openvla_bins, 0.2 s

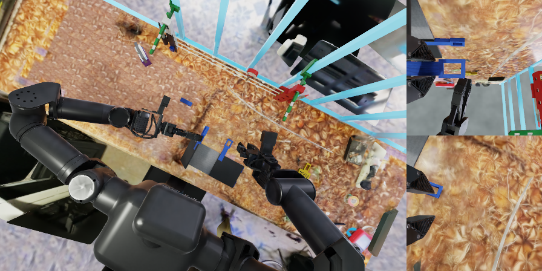R 183 46 881, -13 -31 94, 98 13 18, 33. L -20 10 869, 92 28 28, 25 15 -96, 22. Camera 996, 0 2 -100

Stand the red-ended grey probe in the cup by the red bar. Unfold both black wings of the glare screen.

121 131 133 124 132 135 81 128 128 128 128 128 128 38
